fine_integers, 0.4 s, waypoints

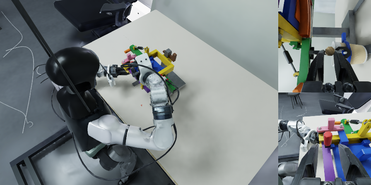R 258 7 261, 18 90 -39, 98 -19 1, 32. L 292 106 113, 74 -67 2, 1 -2 -100, 15. Camera -35 -357 824, 34 40 -85, 76 -65 0
25792,660,26138,-16623,-13808,-11118,3219,29216,10551,11286,-7658,17108,-17475,1490

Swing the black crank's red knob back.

25791,662,26138,-16627,-13798,-11106,3078,29355,10934,11281,-7717,17099,-17333,1000
